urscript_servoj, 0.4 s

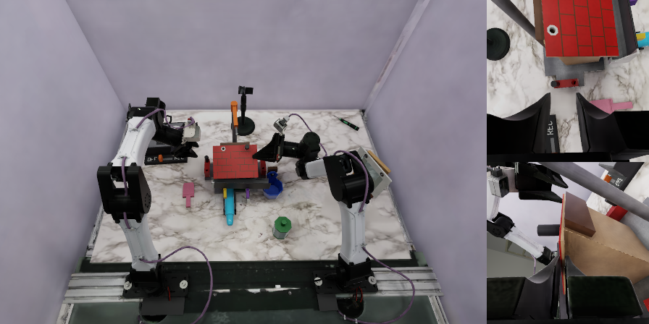R joints 14 128 68 73 -69 76, 407 -26 160, 11 99 8, 44 2 -90, 5. L joints 0 114 106 -73 54 92, 412 190 184, 8 -80 -59, -98 4 -18, 33. Camera -158 45 954, 56 -2 -83, -2 -100 2
servoj([0.2419, 2.2421, 1.1873, 1.2813, -1.2102, 1.3293]) # right
rq_move(241) # right
servoj([-0.0046, 1.9956, 1.8511, -1.2656, 0.9400, 1.6040]) # left
rq_move(158) # left

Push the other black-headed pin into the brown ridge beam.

rq_move(255) # right
servoj([0.0612, 2.1879, 1.9392, -1.2375, 1.1359, 1.5835]) # left
rq_move(156) # left
